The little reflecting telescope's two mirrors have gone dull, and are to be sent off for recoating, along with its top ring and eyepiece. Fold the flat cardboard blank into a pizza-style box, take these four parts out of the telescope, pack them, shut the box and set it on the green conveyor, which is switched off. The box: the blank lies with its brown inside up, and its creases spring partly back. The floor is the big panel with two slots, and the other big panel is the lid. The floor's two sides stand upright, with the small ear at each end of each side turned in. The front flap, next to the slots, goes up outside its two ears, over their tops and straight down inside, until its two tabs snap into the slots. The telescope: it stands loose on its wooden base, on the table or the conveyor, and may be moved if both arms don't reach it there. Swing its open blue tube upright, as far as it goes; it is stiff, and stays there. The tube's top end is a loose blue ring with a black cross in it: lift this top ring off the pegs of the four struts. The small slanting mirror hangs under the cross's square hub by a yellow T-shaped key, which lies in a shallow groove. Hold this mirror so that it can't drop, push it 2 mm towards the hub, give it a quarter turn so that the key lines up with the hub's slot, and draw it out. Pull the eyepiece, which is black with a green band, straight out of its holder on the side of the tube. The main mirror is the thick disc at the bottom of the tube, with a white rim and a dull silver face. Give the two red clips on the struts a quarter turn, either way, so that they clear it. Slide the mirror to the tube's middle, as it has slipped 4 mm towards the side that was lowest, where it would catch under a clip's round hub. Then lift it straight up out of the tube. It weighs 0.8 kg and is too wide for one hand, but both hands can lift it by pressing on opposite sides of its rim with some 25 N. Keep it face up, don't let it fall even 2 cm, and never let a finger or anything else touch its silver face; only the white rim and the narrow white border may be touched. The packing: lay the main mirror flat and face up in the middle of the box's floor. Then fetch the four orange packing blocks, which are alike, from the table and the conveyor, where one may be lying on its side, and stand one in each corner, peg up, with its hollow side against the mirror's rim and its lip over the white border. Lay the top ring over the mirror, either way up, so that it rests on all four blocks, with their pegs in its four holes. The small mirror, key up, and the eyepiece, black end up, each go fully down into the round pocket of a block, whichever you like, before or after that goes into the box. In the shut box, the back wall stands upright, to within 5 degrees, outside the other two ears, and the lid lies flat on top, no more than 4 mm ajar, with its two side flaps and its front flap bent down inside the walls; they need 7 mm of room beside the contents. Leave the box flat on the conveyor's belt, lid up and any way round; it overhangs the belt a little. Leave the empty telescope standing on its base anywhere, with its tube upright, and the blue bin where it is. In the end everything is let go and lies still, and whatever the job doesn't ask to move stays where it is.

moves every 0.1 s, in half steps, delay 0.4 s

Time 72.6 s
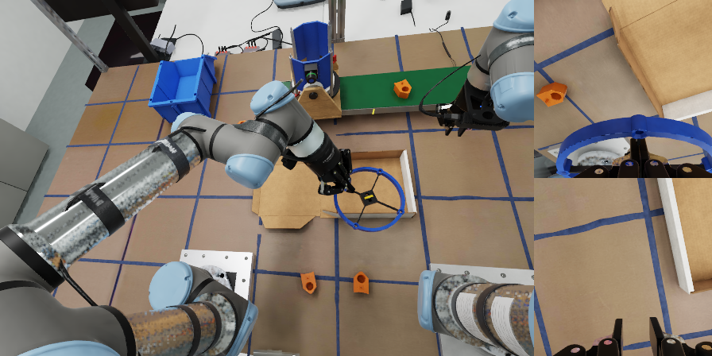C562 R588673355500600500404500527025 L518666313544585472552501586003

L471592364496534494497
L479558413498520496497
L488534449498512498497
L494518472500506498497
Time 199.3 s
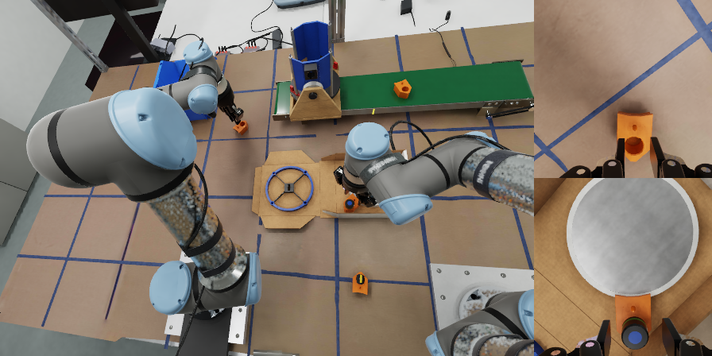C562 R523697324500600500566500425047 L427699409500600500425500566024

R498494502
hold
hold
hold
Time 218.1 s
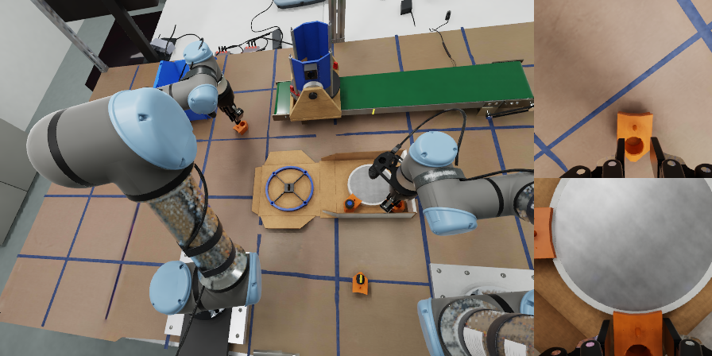C562 R552711322498600502575500566046 L427699409500600500425500566024

R500450502
R500450502
R500450502
R500450502
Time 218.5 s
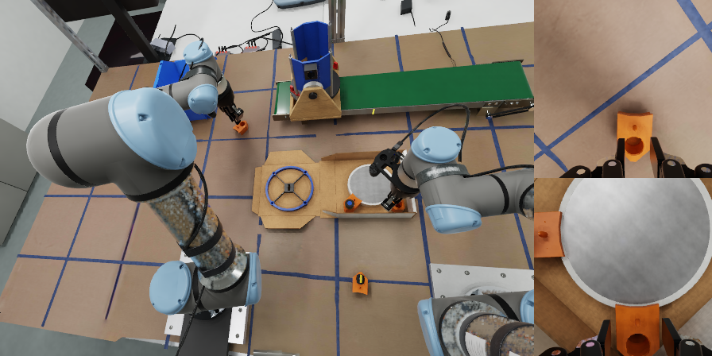C562 R552706322498600502575500566046 L427699409500600500425500566024

R500448502
R500450502
R500462502
R500474502
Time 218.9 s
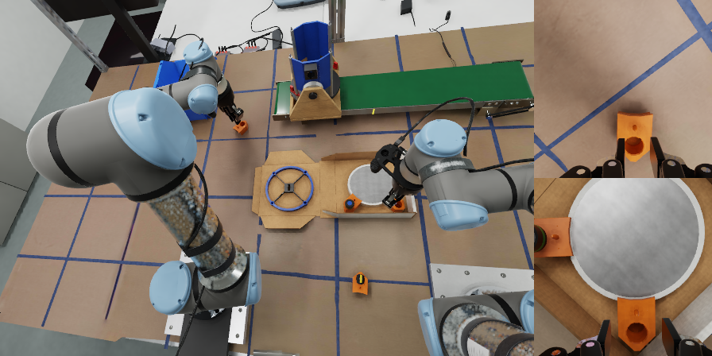C562 R552700322498600502575500566046 L427699409500600500425500566024

R500484502
R500492502
R500496502
hold
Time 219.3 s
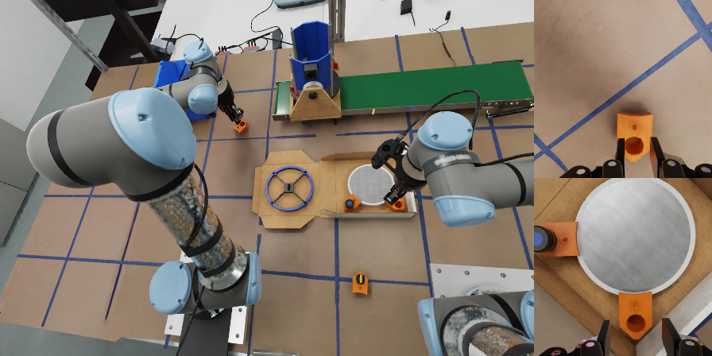C562 R552695322498600502575500566046 L427699409500600500425500566024

hold
hold
hold
hold
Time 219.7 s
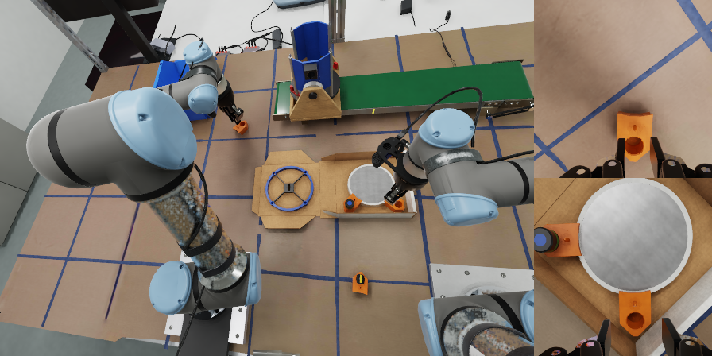C562 R552694322498600502575500566046 L427699409500600500425500566024

L498500498
hold
hold
hold
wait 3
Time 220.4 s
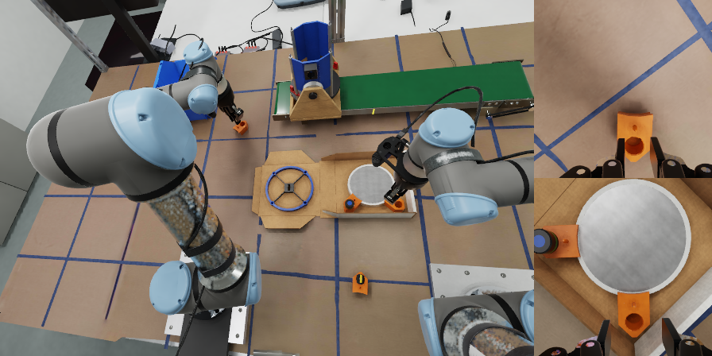C562 R552694323498600502575500566046 L427699409500600500425500566024

hold
L500512500500502500534
L500524500500502500534
L502536498500504500534
L502546498500504500534
L502550498500504500524
L502552498500504500509
L502554498500504500500
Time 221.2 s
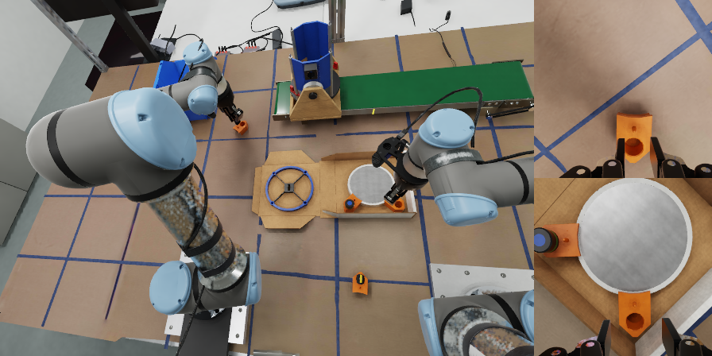C562 R552694322498600502575500566046 L427700409500600500426500567033

L502550498
L502544500
L502538500
L502528500
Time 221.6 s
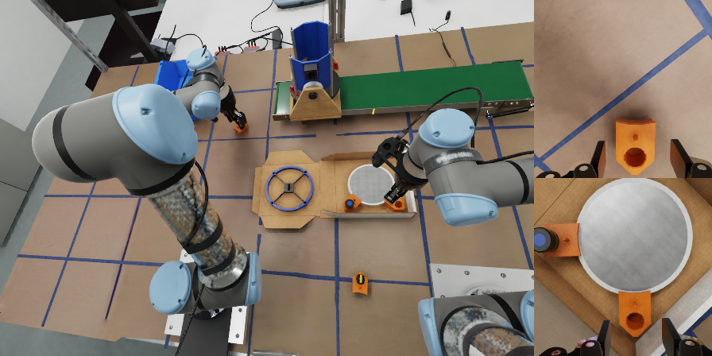C562 R552694322498600502575500566046 L427705409500600500427500568058

L502518498
L502512498498502500460
L502508498498502500460
L502506498498502500460
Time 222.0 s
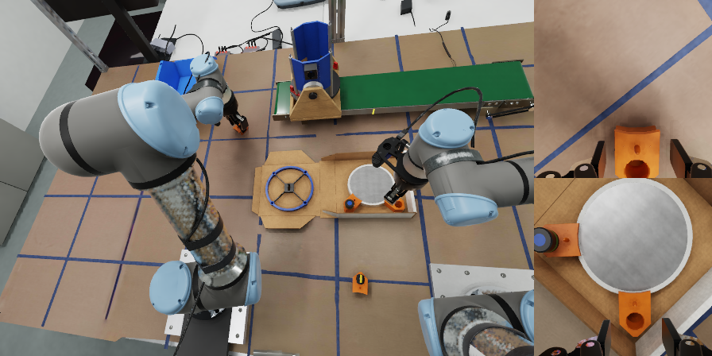C562 R552694322498600502575500566046 L427709409500600501427500569058

L502506498
L500504500500500500460
L500502500500500500462
L500502500500500500462
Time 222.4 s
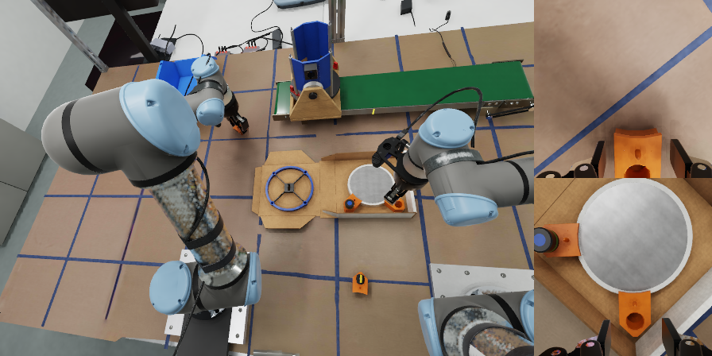C562 R552694322498600502575500566046 L427711409500600500428500569049

L500502500500500500462
hold
hold
hold
